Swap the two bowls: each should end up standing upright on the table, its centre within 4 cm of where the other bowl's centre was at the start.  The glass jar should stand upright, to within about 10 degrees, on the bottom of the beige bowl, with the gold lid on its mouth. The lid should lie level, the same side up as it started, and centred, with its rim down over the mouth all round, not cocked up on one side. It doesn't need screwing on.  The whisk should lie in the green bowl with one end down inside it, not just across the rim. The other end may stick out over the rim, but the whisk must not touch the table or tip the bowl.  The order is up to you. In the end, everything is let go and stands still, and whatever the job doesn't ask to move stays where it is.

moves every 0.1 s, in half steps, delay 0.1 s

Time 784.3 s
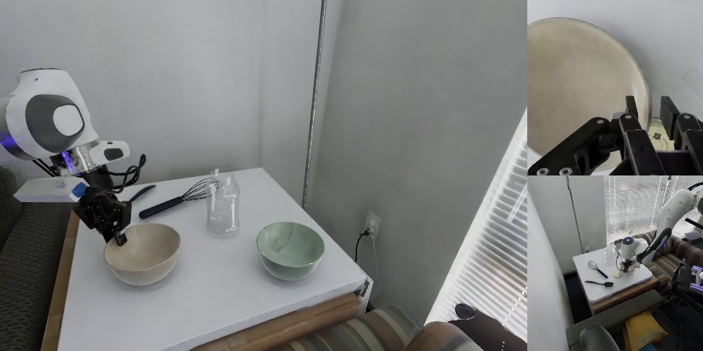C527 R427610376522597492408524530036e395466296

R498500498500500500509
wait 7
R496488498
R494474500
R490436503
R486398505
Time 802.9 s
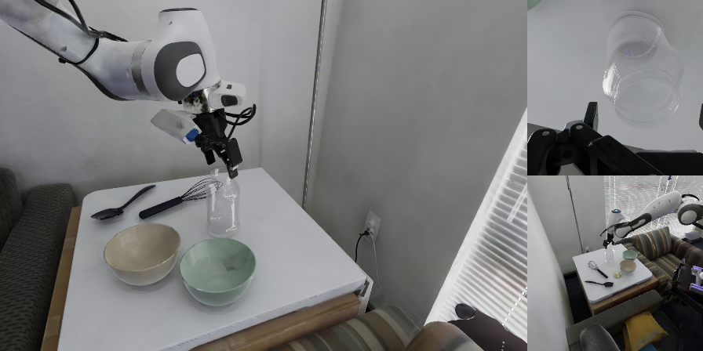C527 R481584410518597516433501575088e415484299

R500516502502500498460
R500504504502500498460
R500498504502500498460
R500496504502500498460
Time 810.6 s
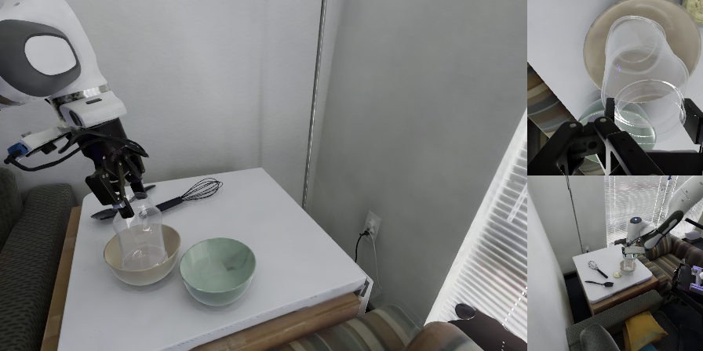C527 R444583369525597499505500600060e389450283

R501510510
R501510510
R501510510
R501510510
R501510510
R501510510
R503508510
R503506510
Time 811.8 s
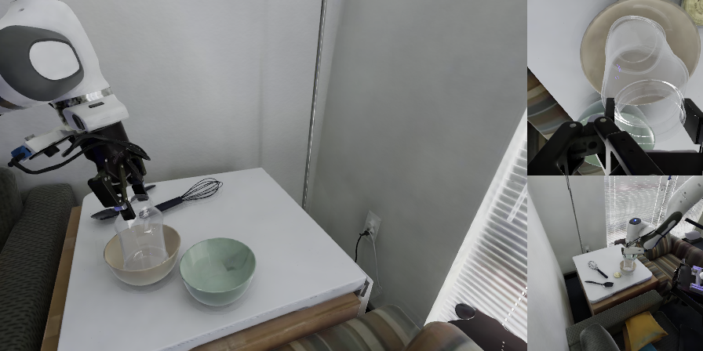C527 R444584370525597499505500600060e389451284

hold
hold
hold
hold
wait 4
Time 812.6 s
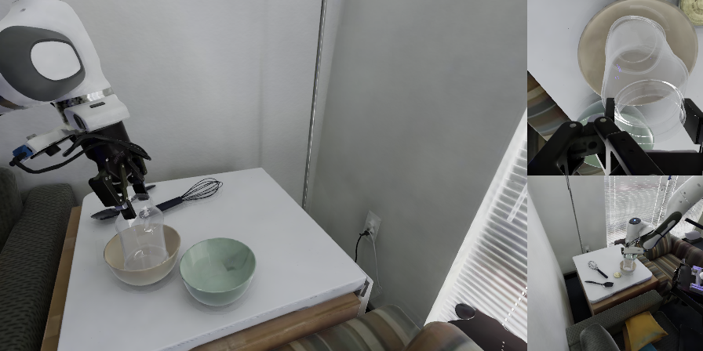C527 R444584371525597499506500600060e390451285

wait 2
R500500498498500502528
R500500498498500502528
R500498498498500500528
R498500496498500500520
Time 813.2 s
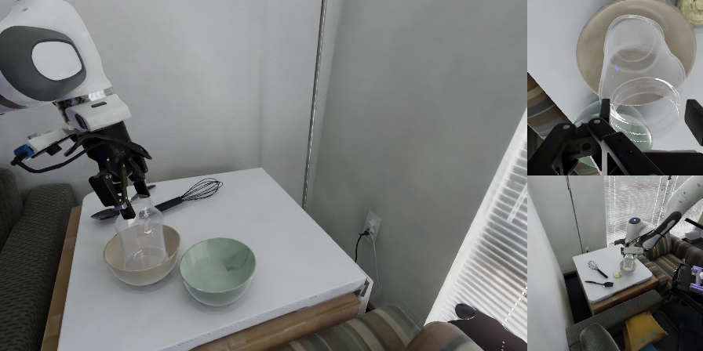C527 R444583372524597500505499600077e390451285

R495504492498500500511
R495506490
R495506488
R495506488
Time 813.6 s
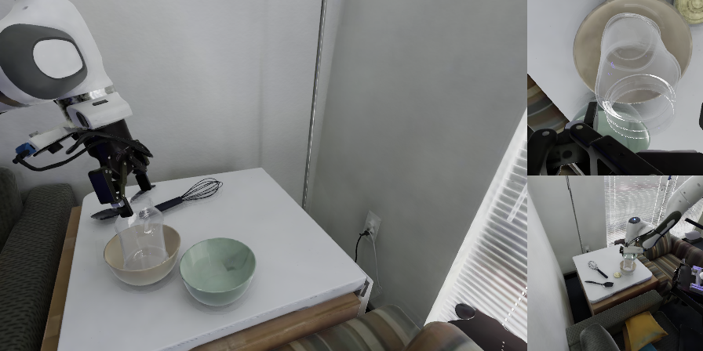C527 R444583372525597500505499600088e390451285

R495506488
R495506488
R495506488
R495506488
R495506490
R497492490
R498476494
R482452493498504502500
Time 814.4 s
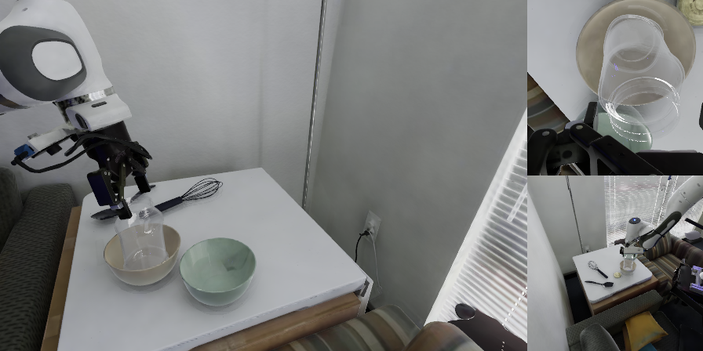C527 R444584371524597499505499600088e389450284

R465428492498508502500
R440446496500520504500
R418474499502532506500
R416502500502536506500
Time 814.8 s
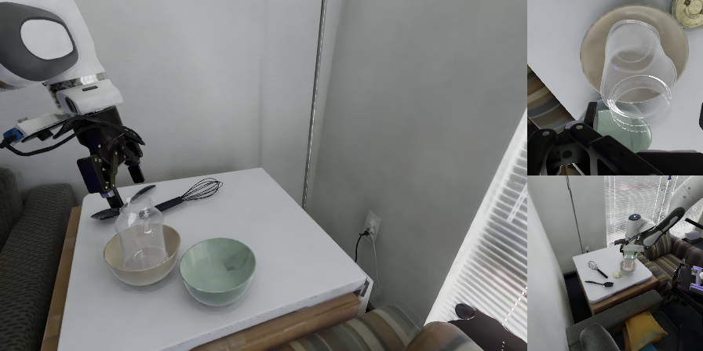C527 R438577372522597498511499599088e388448282

R422534505502538506495
R435554512502542506495
R449558519502540506500
R468568534502540504500
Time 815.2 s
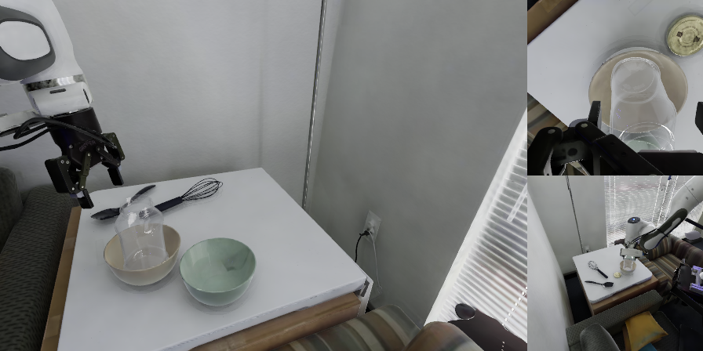C527 R426582372517598496528499596082e385450284

R481574551502542504500
R490572557502540504500
R502576564502540504500
R511578569502542504500
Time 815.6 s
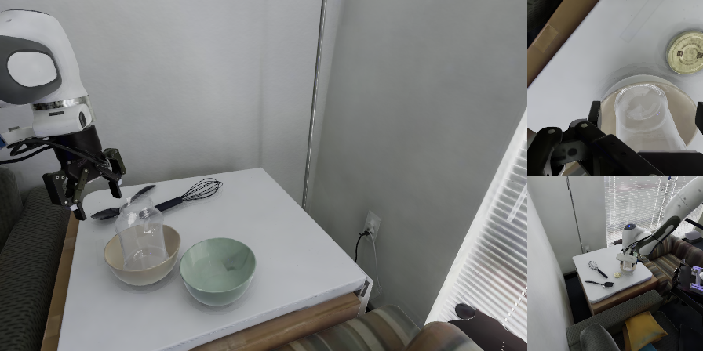C527 R422592378513599494544499590082e384457291

R518572567502540504500
R527572568502542504500
R533574568502542506500
R532568566500540506500
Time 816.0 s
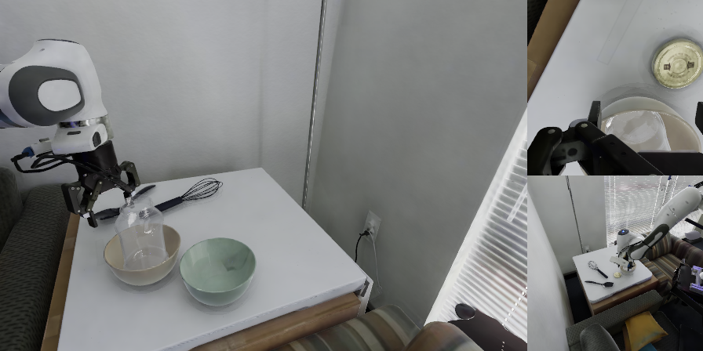C527 R425602385509599494560499580082e386468299

R530566558500534504500
R525560550500526502500
R519554541500522502500
R514544535500518502500
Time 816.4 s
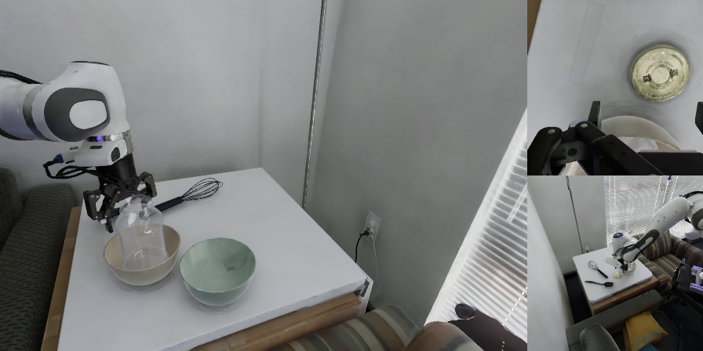C527 R429611391506600493569500572082e389478304

R512536529500516502500
R510528525500514502500
R507524520500512500500
R503522516500508500500
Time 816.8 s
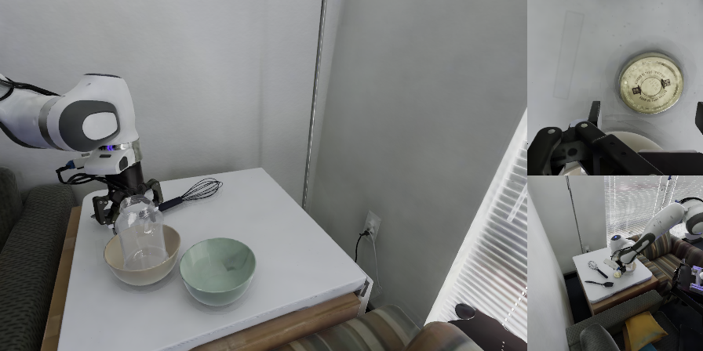C527 R430615393505600493572501569082e391483306

R501524512500508500500
R501524510500508500500
R503520510500508500500
R503514510500506500500
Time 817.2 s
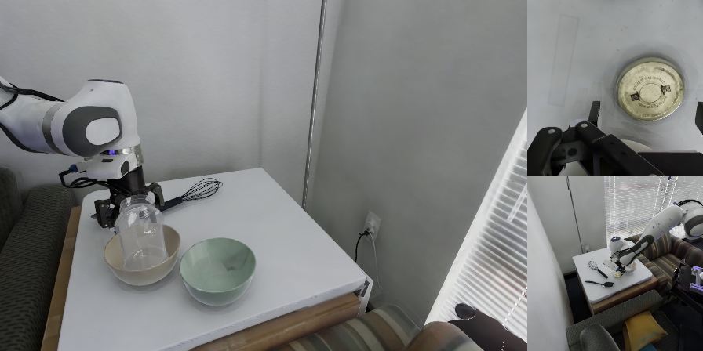C527 R430618394505600493573501569082e391485307

R503508510500506500500
R503506510500506500500
R501504508500506500500
R501504508500506500500
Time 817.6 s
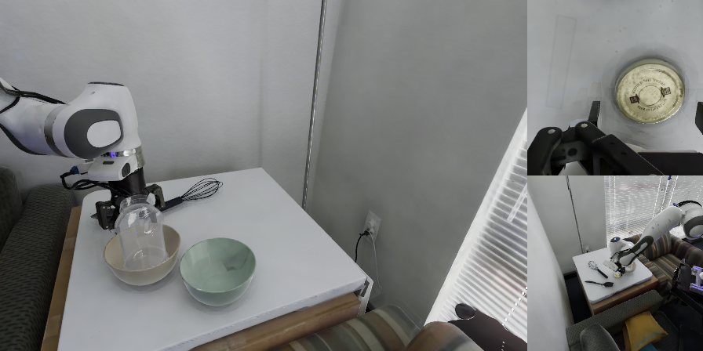C527 R431619394505600493573501568082e391487307

R501504508500506500500
R503504508500506500500
R502504506500506500500
R502506506500506500500
R500506506500506500500
R500506506500506500500
R500504506500506500500
R500504506500506500500
R502504506500506500500
R502504506500506500500
R502504506500506500500
R500504506500506500500
R501510510500506500500
R501516512
R503524514
R503528514
R503530512
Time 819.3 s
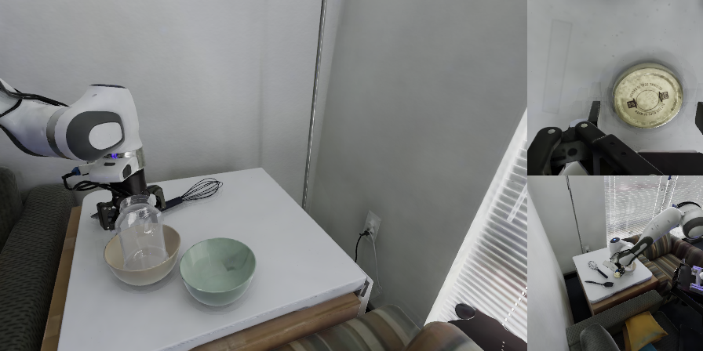C527 R431621395505600493573501568082e391489308

R503530510
R501520508500504500460
R501512508500504500460
R501506508500504500460
